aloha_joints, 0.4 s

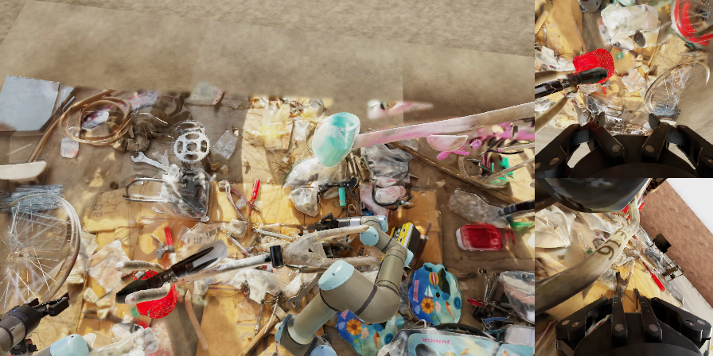R joints 40 -58 100 -87 -43 -11, 544 -434 73, 25 85 -47, 75 14 64, 25. L joints 108 -107 80 -88 -101 18, 381 513 568, 45 -3 -89, 3 100 -2, 87. Camera 235 -127 1615, 37 -7 -93, -19 -98 0
[1.891, -1.868, 1.392, -1.542, -1.757, 0.319, 1.00, 0.700, -1.006, 1.745, -1.516, -0.756, -0.184, 0.29]

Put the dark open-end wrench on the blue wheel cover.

[1.891, -1.868, 1.392, -1.542, -1.757, 0.319, 1.00, 0.693, -0.999, 1.770, -1.529, -0.744, -0.154, 0.35]
